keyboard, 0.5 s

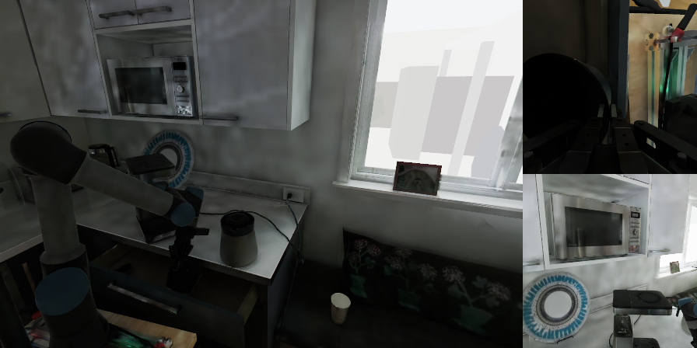R -327 664 793, -20 85 -48, -32 -52 -79, 5. Camera 868, 0 35 94, 100 1 0

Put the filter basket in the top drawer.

> f35 w1 i17 l7 x5
